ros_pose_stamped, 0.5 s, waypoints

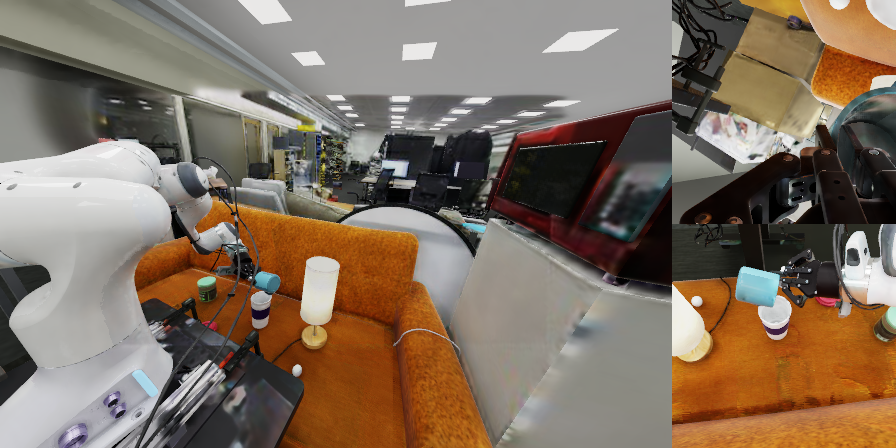R 448 118 255, -35 -89 -30, 90 -22 -38, 11. Camera -65 -427 817, 87 33 -35, 39 -92 10
pose: {position: {x: 0.4478, y: 0.1185, z: 0.2548}, orientation: {x: 0.556, y: 0.582, z: -0.548, w: 0.227}}
gripper: {position: 0.0111}

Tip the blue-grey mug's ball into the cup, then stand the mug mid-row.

pose: {position: {x: 0.4569, y: 0.1830, z: 0.2808}, orientation: {x: 0.563, y: 0.702, z: -0.433, w: 0.053}}
gripper: {position: 0.0000}
